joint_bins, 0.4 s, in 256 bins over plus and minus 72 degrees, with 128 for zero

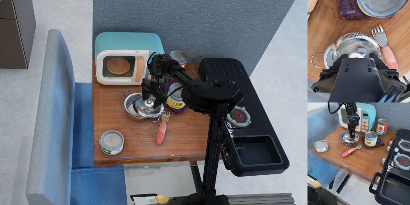R joints 11 22 3 2 64 58, 359 74 66, -1 -1 -100, -74 -67 1, 34. Camera -210 242 743, 63 -19 -76, -10 -98 17

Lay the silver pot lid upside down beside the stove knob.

128 128 131 128 125 128 176
